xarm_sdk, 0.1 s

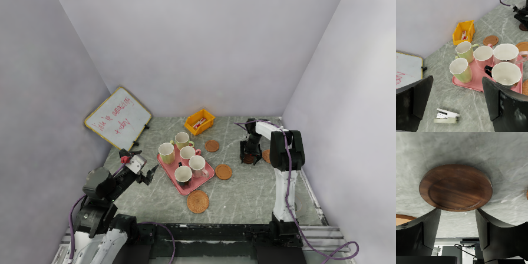R 365 -264 13, -10 3 -99, -15 -99 -1, 62. L 219 219 268, 86 -50 -8, -50 -80 -34, 87. Camera -120 8 816, 66 2 -75, 1 -100 -1
right.set_servo_cartesian([364.7, -264.0, 12.8, -179.3, 5.8, -8.7])
right.set_gripper_position(608)
left.set_servo_cartesian([218.6, 218.6, 268.2, -104.0, -69.6, -107.2])
left.set_gripper_position(850)

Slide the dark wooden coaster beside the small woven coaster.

right.set_servo_cartesian([378.9, -270.6, 14.8, -180.6, 6.2, -8.4])
right.set_gripper_position(596)
left.set_servo_cartesian([218.6, 218.5, 268.2, -103.9, -69.7, -107.3])
